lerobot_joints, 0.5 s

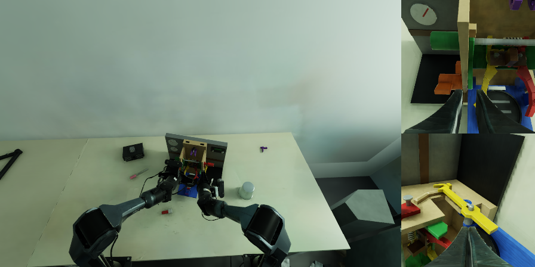R joints 51 104 -50 96 -33 30, 349 -74 103, 76 2 -65, -65 -1 -76, 0. L joints -43 105 -60 73 23 -93, 388 42 135, 73 -17 -66, -23 -97 0, 16. Camera -54 -41 936, 66 -3 -75, -3 -100 1
{"right_j1.pos": 51.5, "right_j2.pos": 103.8, "right_j3.pos": -49.9, "right_j4.pos": 96.5, "right_j5.pos": -33.4, "right_j6.pos": 29.6, "right_grip.pos": 0, "left_j1.pos": -43.3, "left_j2.pos": 104.8, "left_j3.pos": -60.2, "left_j4.pos": 72.5, "left_j5.pos": 22.8, "left_j6.pos": -93.3, "left_grip.pos": 16}

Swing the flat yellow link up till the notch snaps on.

{"right_j1.pos": 51.5, "right_j2.pos": 103.9, "right_j3.pos": -49.9, "right_j4.pos": 96.5, "right_j5.pos": -33.5, "right_j6.pos": 29.6, "right_grip.pos": 0, "left_j1.pos": -41.7, "left_j2.pos": 109.0, "left_j3.pos": -62.7, "left_j4.pos": 76.5, "left_j5.pos": 21.5, "left_j6.pos": -96.5, "left_grip.pos": 17}
